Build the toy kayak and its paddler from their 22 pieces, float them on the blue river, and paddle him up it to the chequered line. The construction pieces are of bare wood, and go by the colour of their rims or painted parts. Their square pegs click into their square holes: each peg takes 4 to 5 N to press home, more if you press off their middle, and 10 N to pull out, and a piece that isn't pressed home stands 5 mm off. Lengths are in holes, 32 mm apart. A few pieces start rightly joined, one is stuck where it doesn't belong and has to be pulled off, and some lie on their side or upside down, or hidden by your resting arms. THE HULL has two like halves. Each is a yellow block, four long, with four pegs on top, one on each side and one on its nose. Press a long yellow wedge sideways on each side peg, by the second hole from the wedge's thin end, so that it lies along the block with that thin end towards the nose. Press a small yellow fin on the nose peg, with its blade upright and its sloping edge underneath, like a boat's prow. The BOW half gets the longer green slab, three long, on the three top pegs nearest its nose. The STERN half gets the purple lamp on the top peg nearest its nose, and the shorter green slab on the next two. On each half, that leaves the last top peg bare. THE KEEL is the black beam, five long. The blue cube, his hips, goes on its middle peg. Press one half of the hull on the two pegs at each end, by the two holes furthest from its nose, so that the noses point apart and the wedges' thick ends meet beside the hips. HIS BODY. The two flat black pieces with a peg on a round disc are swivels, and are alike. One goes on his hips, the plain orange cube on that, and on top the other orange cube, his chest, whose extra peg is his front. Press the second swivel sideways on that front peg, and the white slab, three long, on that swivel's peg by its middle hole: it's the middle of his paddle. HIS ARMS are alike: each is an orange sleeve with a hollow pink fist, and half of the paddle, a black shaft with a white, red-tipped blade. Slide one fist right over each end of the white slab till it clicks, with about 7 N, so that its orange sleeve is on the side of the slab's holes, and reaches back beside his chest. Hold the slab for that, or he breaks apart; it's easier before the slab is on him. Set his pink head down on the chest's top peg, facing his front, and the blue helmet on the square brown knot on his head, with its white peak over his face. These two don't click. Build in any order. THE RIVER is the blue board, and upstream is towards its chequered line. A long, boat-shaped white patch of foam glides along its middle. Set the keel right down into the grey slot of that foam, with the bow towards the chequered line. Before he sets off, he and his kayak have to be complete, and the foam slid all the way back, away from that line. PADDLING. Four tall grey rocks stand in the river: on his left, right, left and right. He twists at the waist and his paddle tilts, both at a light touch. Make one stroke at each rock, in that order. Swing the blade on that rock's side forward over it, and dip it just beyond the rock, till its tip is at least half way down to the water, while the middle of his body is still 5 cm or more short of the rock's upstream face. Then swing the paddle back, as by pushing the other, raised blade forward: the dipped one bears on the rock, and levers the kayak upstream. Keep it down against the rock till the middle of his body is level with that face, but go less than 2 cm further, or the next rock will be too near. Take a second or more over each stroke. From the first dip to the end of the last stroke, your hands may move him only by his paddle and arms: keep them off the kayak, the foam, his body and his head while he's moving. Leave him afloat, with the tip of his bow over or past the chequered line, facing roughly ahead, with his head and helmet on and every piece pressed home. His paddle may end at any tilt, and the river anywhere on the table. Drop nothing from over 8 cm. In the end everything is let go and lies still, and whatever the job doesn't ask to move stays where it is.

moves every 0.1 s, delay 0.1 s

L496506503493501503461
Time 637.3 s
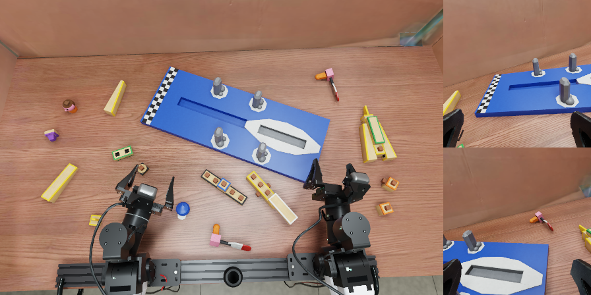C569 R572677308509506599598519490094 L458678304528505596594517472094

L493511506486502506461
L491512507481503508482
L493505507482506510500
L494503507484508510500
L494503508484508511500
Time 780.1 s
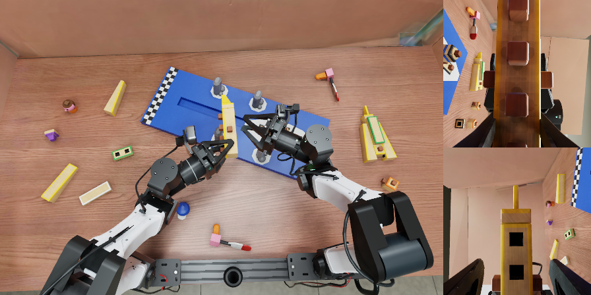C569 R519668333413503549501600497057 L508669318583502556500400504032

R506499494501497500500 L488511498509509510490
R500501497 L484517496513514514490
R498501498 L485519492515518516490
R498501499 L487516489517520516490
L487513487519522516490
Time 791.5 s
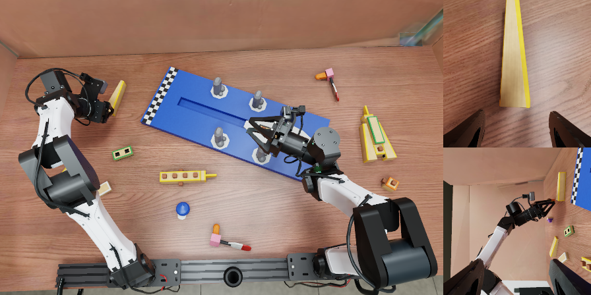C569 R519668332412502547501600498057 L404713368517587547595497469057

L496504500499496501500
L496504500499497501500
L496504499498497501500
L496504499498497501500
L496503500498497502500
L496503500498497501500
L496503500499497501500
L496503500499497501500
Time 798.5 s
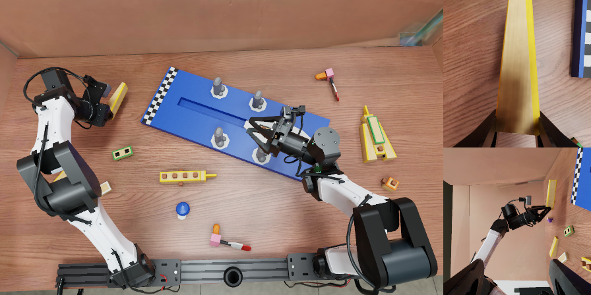C569 R519668332412502547501600498057 L411703357519590539593495464032

L519462465507516500490
L512471476506512500490
L511471475507512500490
L513470471507513500490
L517469463507515500490
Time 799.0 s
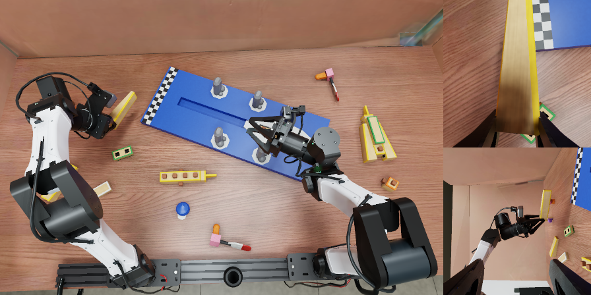C569 R519668332412502547501600498057 L419697342526591533586494449032

L512470476509512500490
L513473476509513500490
L516477470507514499490
L519478463506516499490
L513477475508513499490
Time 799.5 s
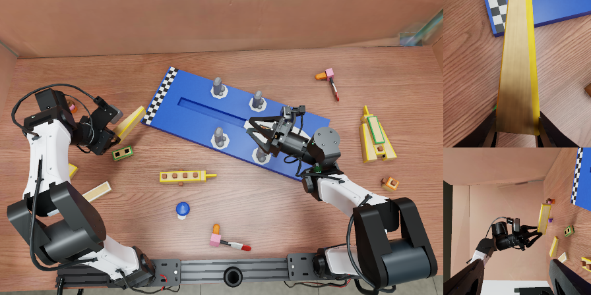C569 R519668332412502547501600498057 L425693330532590529577493437032

L514479476509514500490
L518484471508516499490
L522485466507518499490
L523486467508520499490
L525490467508522499490
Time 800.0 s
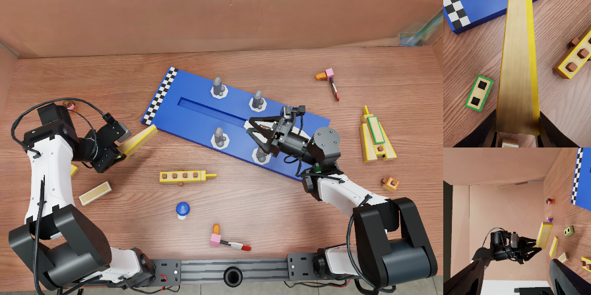C569 R519668332412502547501600498057 L432691317538590523564493423032

L522492473508520498490
L523497475508521498490
L526502475508523498490
L523500480507519498490
L523505483507520498490
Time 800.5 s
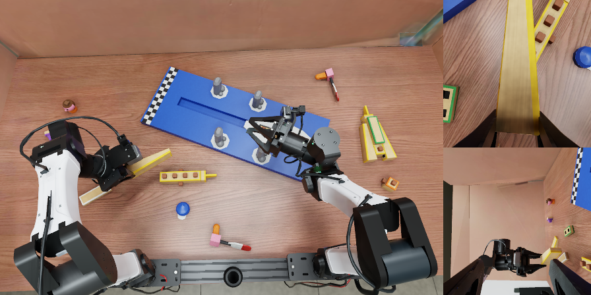C569 R519668332412502547501600498057 L439695307543589515546493411032

L524511484507521498490
L522511486507519497490
L519515489507518497490
L516519492508516498490
L517521491506515497490
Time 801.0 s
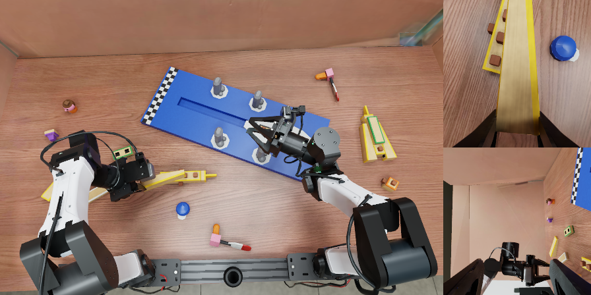C569 R519668332412502547501600498057 L446704301545589507526494404032

L516518492504513497490
L511509496504509497490
L508502498503506497490
L505504500503504497490
L505508500503503497490
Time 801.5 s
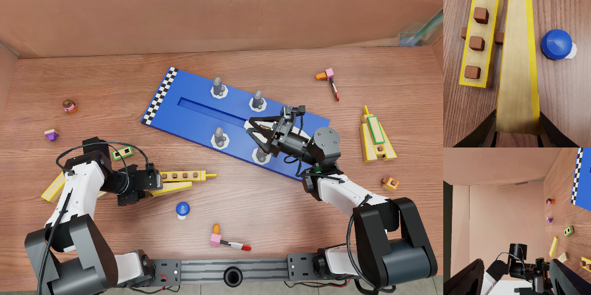C569 R519668332412502547501600498057 L448710299546589503516495401032

L506510499503503497490
L506508499503503497490
L506506500502502497490
L505506500502502497490
L505505500502502497490
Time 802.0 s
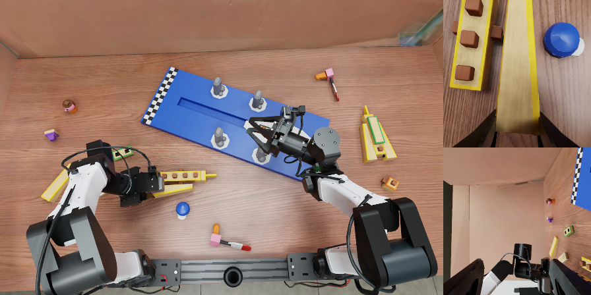C569 R519668332412502547501600498057 L449715298546589503515496401032

L505505499502502497490
L505503500503502497490
L505501500503502497490
L505498500503502497490
L505497501502502497490
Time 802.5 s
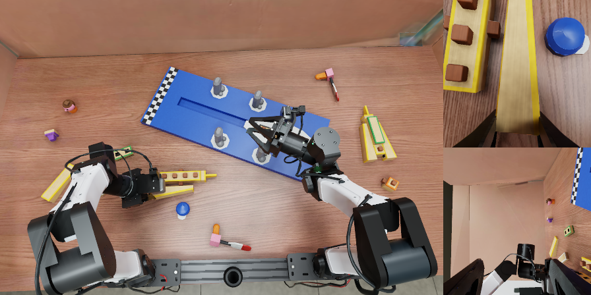C569 R519668332412502547501600498057 L449717298546589503515495401032

L505497501502502497490
L504497502503502497490
L504496502503502497490
L504496502503502497490
L504496502503502497490
L504496503503502497490
L504495503503501497490
L504495503504501497490
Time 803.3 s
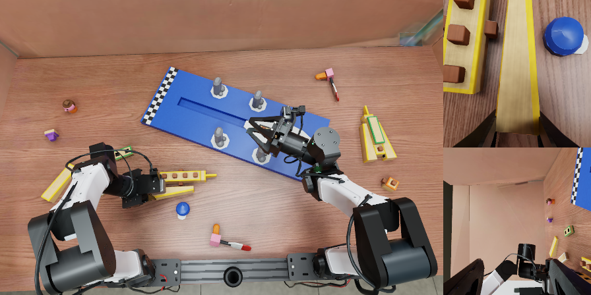C569 R519668332412502547501600498057 L449717298547588502514495401032

L504495503504501497490
L504495503504502497490
L504495502503502497490
L504495502503501497490
L504495503504501497490
L504495503504501497490
L504495502503501497490
L504495502503501497490
L504495503503501497490
L504495503504501497490
L504495503504501497490
L504495502503501497490
L504495502503501497490
L504495503503501497490
L504500505504502497490
L505504508505502497490
L506507507505502496490
L507503503503502496490
L508498501503502494490
L509494503504502493490
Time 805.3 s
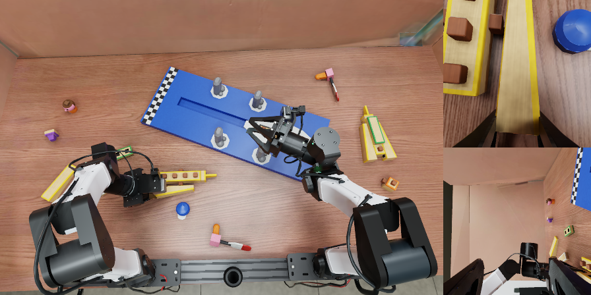C569 R519668332412502547501600498057 L449720299546588503514497401032

L508497504504502494490
L506500504503502496490
L504502504503502497490
L504502503503502497490
L504500502503502497490
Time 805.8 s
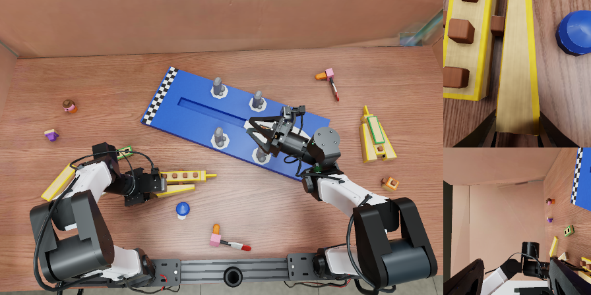C569 R519668332412502547501600498057 L449722300548588504513498401032

L504498501502502497490
L504497501503502497490
L504497502503501497490
L504497501503501497490
L504497501503501497490
L504497501503502497490
L504497501503502497490
L504497501503501497490
L504497501503501497490
L504497501502501497490
L504497501503501497490
L504497501503501497490
L504497501503501497490
L504497501503501497490
L504497501503501497490
L502491505505501498490
L501484510508501499490
L501488508507501498490
L502492506505501498490
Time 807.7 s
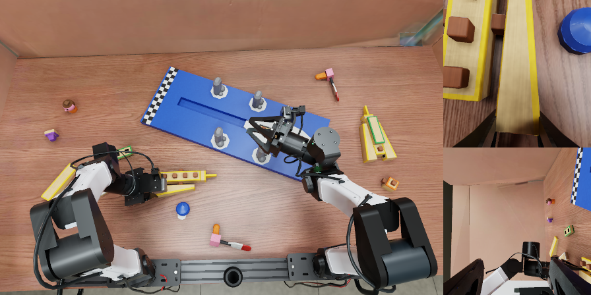C569 R519668332412502547501600498057 L449721301548588505512499401032

L503494504504501498490
L502493504504500497490
L501493505504499496490
L502495503503500496490
L504498501502501497490
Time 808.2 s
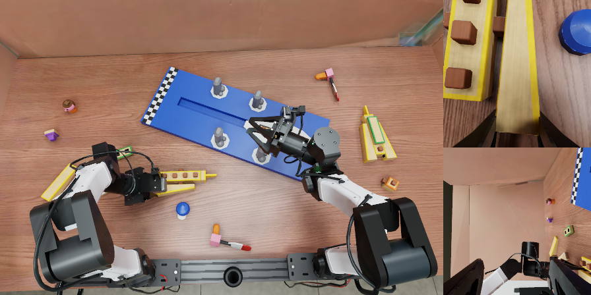C569 R519668332412502547501600498057 L450721301548587505512500401032

L504500499501501497490
L504502498
L504500499
L503498500
L503498500
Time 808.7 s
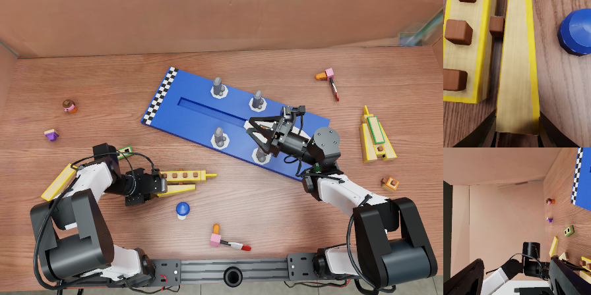C569 R519668332412502547501600498057 L450722301548587505512499401032

L503498500
L503498500
L503498500
L503498500
L503498500
L503498500
L501498501
L500498502
L500498502
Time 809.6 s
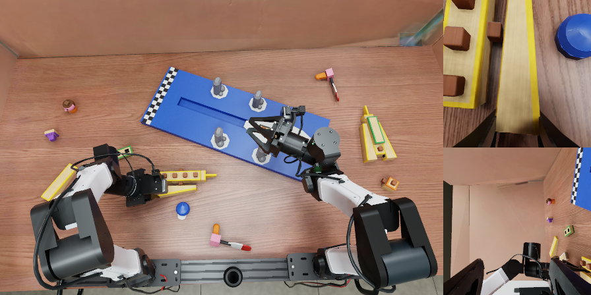C569 R519668332412502547501600498057 L451722300551586505511500401032

L499498502
L499499501
L499499502
L499498502
L499498502
L499498502
L499498502
L499498502
L499498502
L499499502
L499499502
L499499502
L499498502
L497495509503500502490
L495492515504500502490
L493490520506500502490
L493490520506500503490
L496494511503500502490
L497498504501500501490
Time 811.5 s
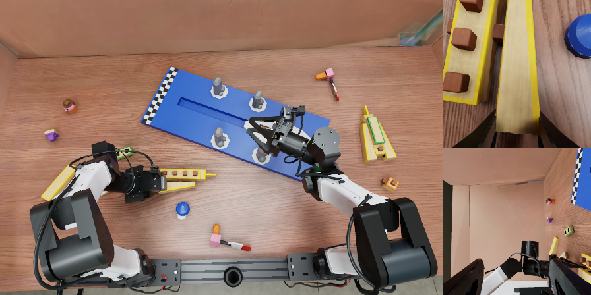C569 R519668332412502547501600498057 L450721303550586508511503401032

L497499501500499501490
L498501499499499501490
L499502496498499501490
L499504494497499501490
L499504494497499501490
L498503496498499502490
L498502498
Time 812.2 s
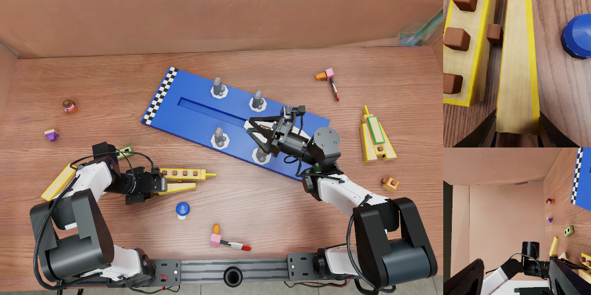C569 R519668332412502547501600498057 L450721302550586507511501401032

L498502498
L497501498
L497501498
L497501499
L497501500
L497501499
L497501499
L497501499
L497501499
L497501499
L498501500
hold
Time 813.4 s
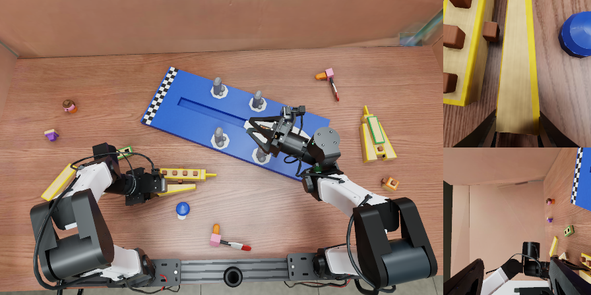C569 R519668332412502547501600498057 L450722301549587506511500401032

hold
hold
hold
L499500503499501500490
L498500506500503500490
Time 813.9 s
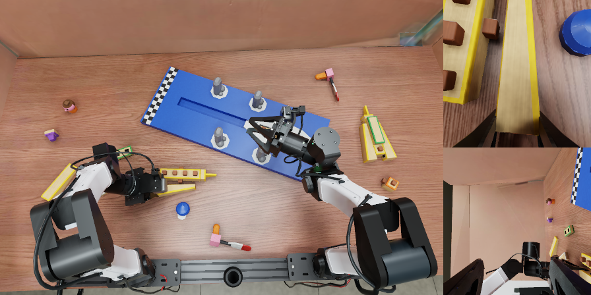C569 R519668332412502547501600498057 L450722301549587505512499401032

L495492517503503500490
L491483528506503501490
L493487522505503501490
L497496511503504500490
L501504500500504500490
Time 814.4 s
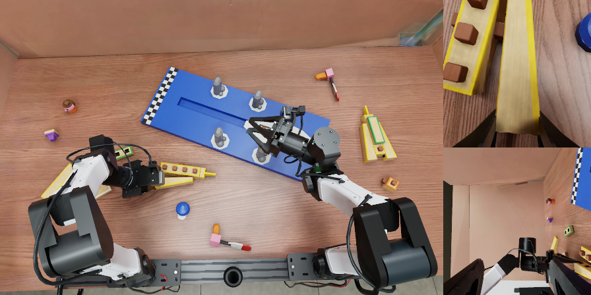C569 R519668332412502547501600498057 L448719306548587507511502401032

L502505497499504499490
L502506496499504499490
L502508495499504499490
L503508493499504499490
L502506494499503499490
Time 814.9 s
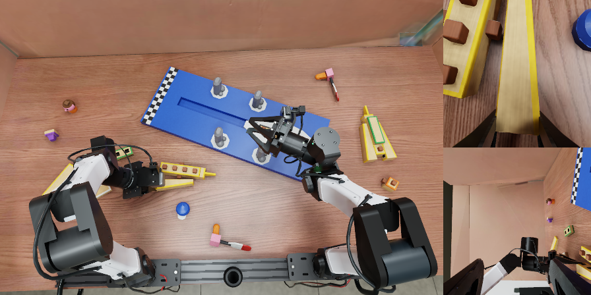C569 R519668332412502547501600498057 L449721304549587504509500400032

L502504497
L501503499
L501503499
L501503499
L501502499
L501502499
L501502499
L501502499
L501502499
L501502499
L501502499
L501502499
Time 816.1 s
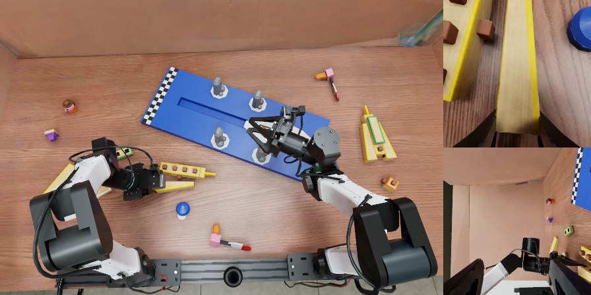C569 R519668332412502547501600498057 L449721304549587503508499400032

L501502499
L501502499
hold
hold
hold
hold
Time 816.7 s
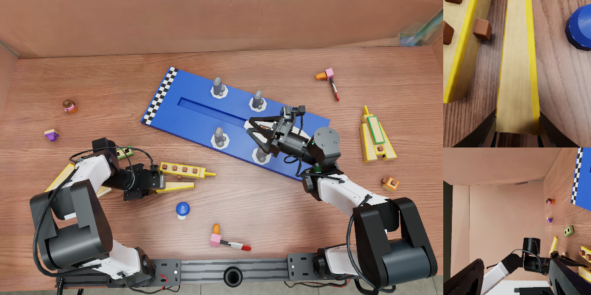C569 R519668332412502547501600498057 L449722304549587503507499400032

L500499504500503500490
L499498507500505500490
L497496513501507500490
L497495516502508501490
L494486525506506502490
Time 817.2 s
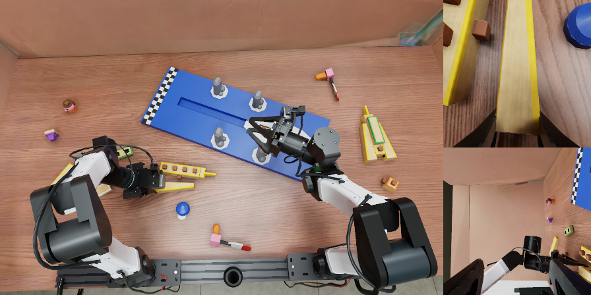C569 R519668332412502547501600498057 L449722306550586499501498400032

L491476532507504503490
L492482523506503502490
L496494512503503502490
L500503500
L501504498499503500490
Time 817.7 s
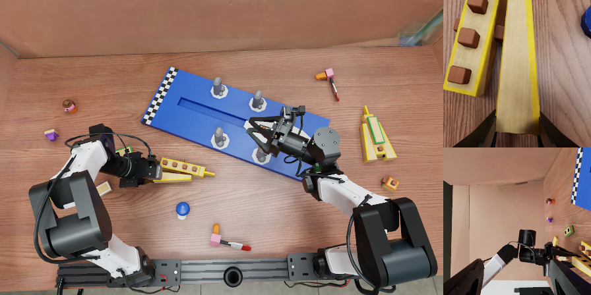C569 R519668332412502547501600498057 L447718311549587501497502400032

L501505496
L502506495498503500490
L502506494498502500490
L501504496
L501502498
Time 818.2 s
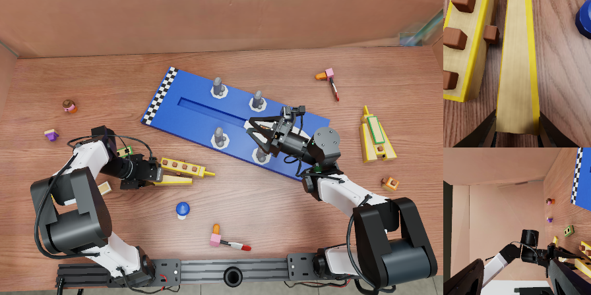C569 R519668332412502547501600498057 L448720309550586498495501400032

hold
hold
L499502506499505501490
L498503513499509501490
L494494525503508503490
L490484533508505504490
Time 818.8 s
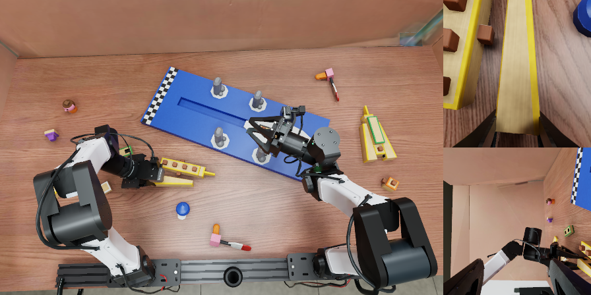C569 R519668332412502547501600498057 L448721313549587494488500401032

L493488522507503503490
L497497509503502501490
L500503499499501500490
L500505498
L501506496498501500490
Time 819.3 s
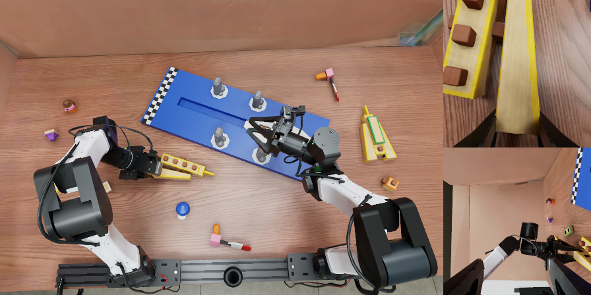C569 R519668332412502547501600498057 L447720316549587495486502401032

L502506494
L502507493497501500490
L501505495
L500503498
L500502499
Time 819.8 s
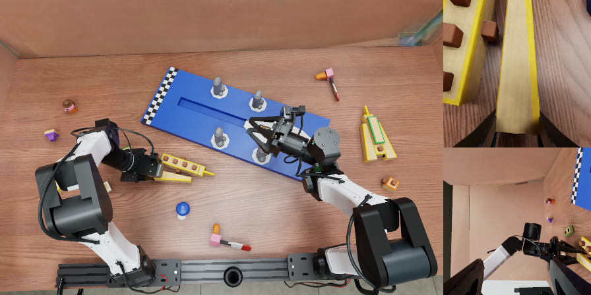C569 R519668332412502547501600498057 L447722314549587493486500401032

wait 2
L500501502499503501490
L500501505499505501490
L499500507500506501490
L500500510500504502490
L500500510501503502490
L499500508
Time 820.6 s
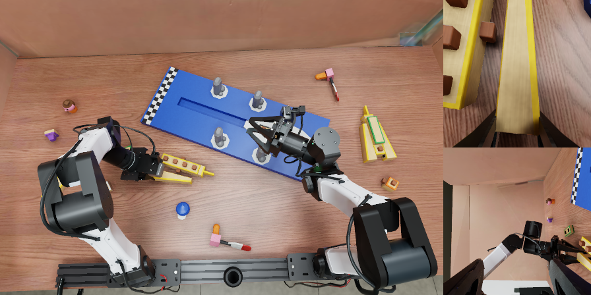C569 R519668332412502547501600498057 L448722315548587489482498402032

L499500507
L499500507
L499500506
L499500507
L499500506
L499500506
L499500506
L499500506
L499500506
L499500505
L499500504
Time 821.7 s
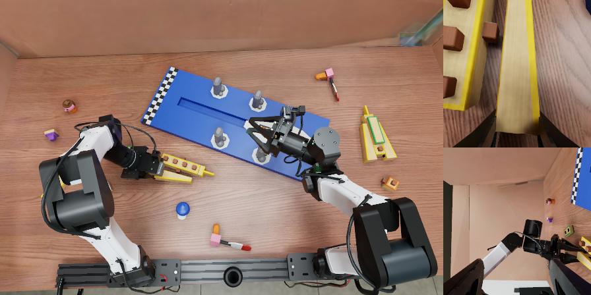C569 R519668332412502547501600498057 L448722316547587489481498402032

L499500503
L499500502
L499500502
L498500502
L498498499501498500490
L497497497503496500490
L497496494503494500490
L498495493503494500490
